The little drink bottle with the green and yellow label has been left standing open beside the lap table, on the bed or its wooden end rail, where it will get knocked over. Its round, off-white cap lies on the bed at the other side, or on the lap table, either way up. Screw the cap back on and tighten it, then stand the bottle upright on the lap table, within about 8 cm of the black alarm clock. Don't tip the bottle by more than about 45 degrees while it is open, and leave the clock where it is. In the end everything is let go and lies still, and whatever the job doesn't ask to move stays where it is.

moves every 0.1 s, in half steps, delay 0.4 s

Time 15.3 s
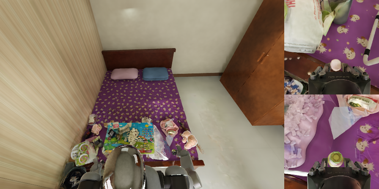C546 R584887378484589542594500534042e581762278 L367889350486584552592492539032e404767246

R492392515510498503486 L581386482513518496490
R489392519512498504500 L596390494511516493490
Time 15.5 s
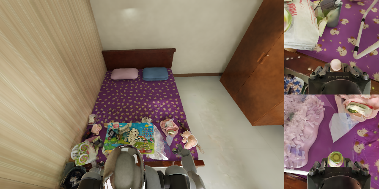C546 R585877378484589543594500534034e585760272 L372878345491582557594489531032e402762233

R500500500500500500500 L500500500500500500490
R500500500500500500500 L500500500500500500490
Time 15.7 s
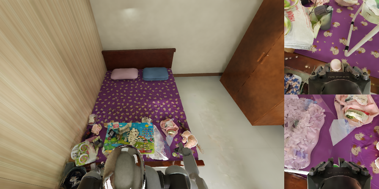C546 R584867379483588544594501534000e588758267 L378868341496580560596486525032e401756223

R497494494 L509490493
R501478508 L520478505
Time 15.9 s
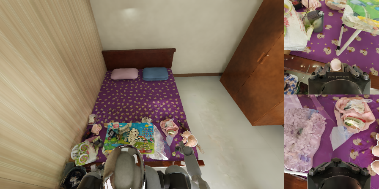C546 R584856381482586547594500534000e590756264 L388859338502579562597483519032e401752217

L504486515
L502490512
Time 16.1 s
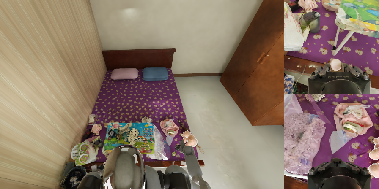C546 R583859379482587546594501534000e590756263 L385861337500580561597485520032e401751215

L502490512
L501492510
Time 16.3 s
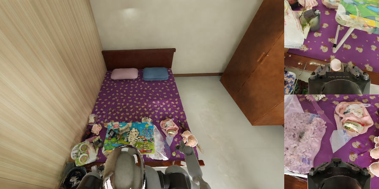C546 R584856381482586548594500534000e590755262 L388860336501580560597484519032e401751215

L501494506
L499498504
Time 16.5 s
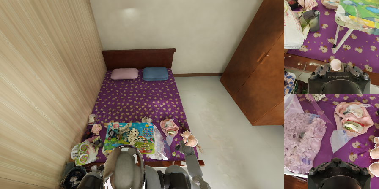C546 R584856380482586547594500534000e591755262 L388859336501579561597484519032e401751215

hold
hold
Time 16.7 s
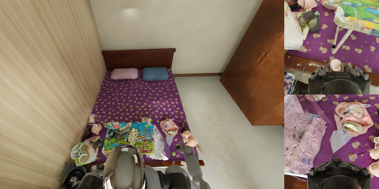C546 R584856380482586547594500534000e591755262 L388859337502579561597483519032e401751215

hold
hold
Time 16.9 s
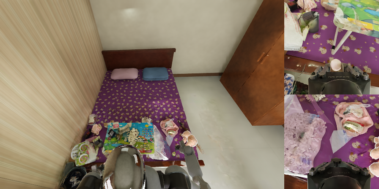C546 R584856380482586547594500534000e591755262 L388859338502579561597483519032e401751215

R503526480504508501540
R505552462508514499540
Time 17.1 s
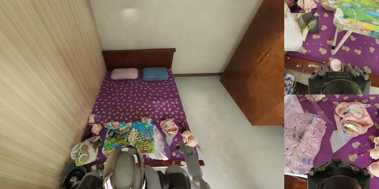C546 R584856380482586547594500534000e590756262 L388859338502579562597483519032e401751215

R505584432518532502540
R510592427530548504533
R505610414529550508520
R506612422529546508511
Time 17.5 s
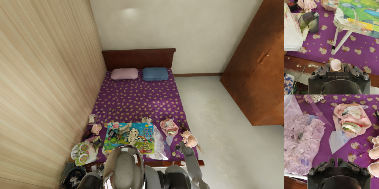C546 R584860378485584552595499530027e586757258 L388859338502579562597483519032e401751215

R509600449516528504500
R502592466501512504500
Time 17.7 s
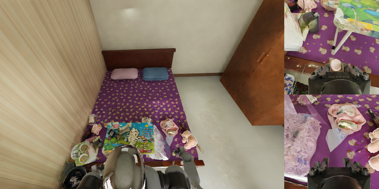C546 R586868373494577564599497514049e577761251 L388859338502579562597483519032e401751215

R506544497
R501520496
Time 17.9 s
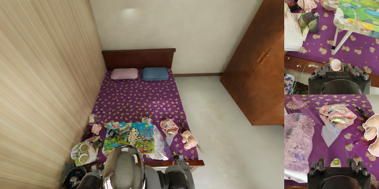C546 R586878366503568574600499498059e568765248 L388859338502579562597483519032e401751215

R498504500
hold
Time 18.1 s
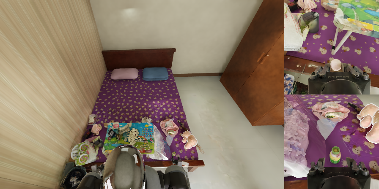C546 R586887363505567574600500493060e563767251 L388859338502579562597483519032e401751215

hold
hold
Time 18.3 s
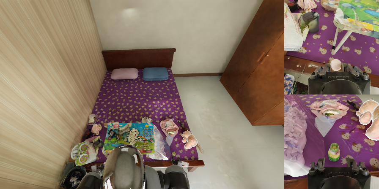C546 R587889362505567574600501492060e563768254 L388859338502579562597483519032e401751215

hold
hold
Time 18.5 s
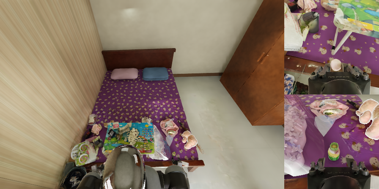C546 R587889362505567574600501492060e563768254 L388859338502579562597483519032e401751215

hold
R500514516
R500528532
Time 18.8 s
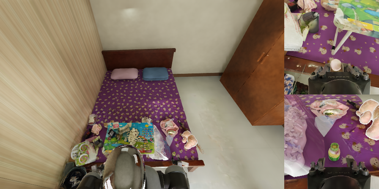C546 R586889362505567574600501492060e563768255 L388859338502579562597483519032e401751215

R500534544
R500538542
R502536533
R503530525
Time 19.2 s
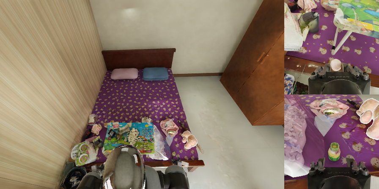C546 R586892365505567574600501492060e562769259 L388859338502579562597483519032e401751215

R504524517
R502520514
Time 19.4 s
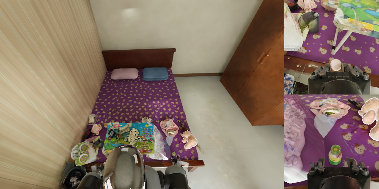C546 R587895370505567574600501493060e562770268 L388859338502579562597483519032e401751215

R501514506
R500508500
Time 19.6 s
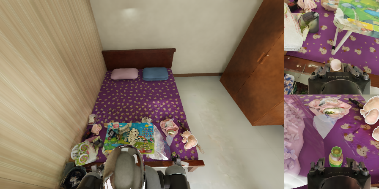C546 R587898373505567574600501492060e561771275 L388859338502579562597483519032e401751215

R501504496
hold
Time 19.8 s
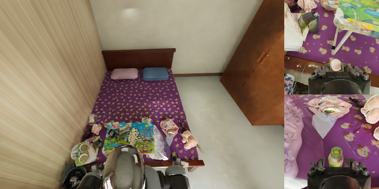C546 R587899375505567574600501492060e561770281 L388859338502579562597483519032e401751215

hold
hold
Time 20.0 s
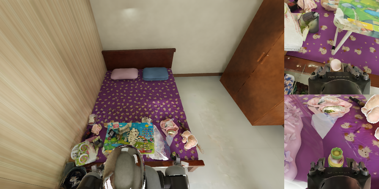C546 R587900376505567574600501492060e561770283 L388859338502579562597483519032e401751215

R500498500500500498460
R500498500500500498460
